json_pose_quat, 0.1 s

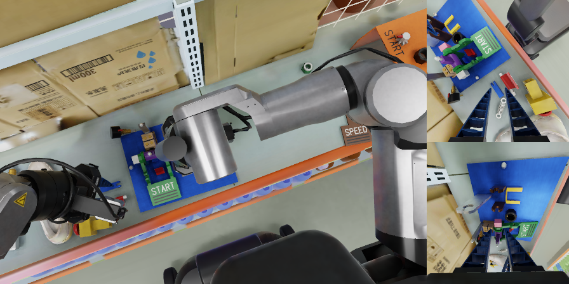R 358 59 85, 20 23 -95, -98 4 -20, 28. L 316 232 60, -5 -36 -93, -81 56 -17, 28. Camera 205 11 846, 18 -6 -98, -33 -94 0
{"right": {"position": [0.358, 0.059, 0.085], "rotation": [0.153, -0.693, 0.705, 0.010], "gripper": 0.028}, "left": {"position": [0.316, 0.232, 0.060], "rotation": [0.106, 0.443, -0.878, 0.149], "gripper": 0.028}}

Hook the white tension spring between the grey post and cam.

{"right": {"rotation": [0.153, -0.694, 0.704, 0.010]}, "left": {"position": [0.315, 0.246, 0.065], "rotation": [0.080, 0.412, -0.900, 0.116]}}
